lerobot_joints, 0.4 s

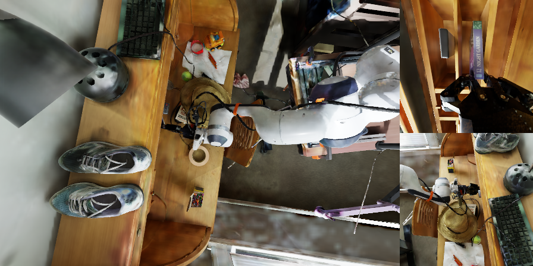R joints 27 59 -27 -76 -134 138 77, 894 47 177, 95 -31 0, 1 0 -100, 27. Camera 718 148 944, -1 -6 -100, -99 12 0
{"j1.pos": 27.5, "j2.pos": 59.4, "j3.pos": -26.6, "j4.pos": -76.5, "j5.pos": -133.7, "j6.pos": 137.6, "j7.pos": 76.8, "grip.pos": 33}

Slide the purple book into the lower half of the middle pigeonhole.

{"j1.pos": 26.9, "j2.pos": 60.3, "j3.pos": -26.0, "j4.pos": -75.0, "j5.pos": -132.5, "j6.pos": 137.9, "j7.pos": 74.8, "grip.pos": 0}
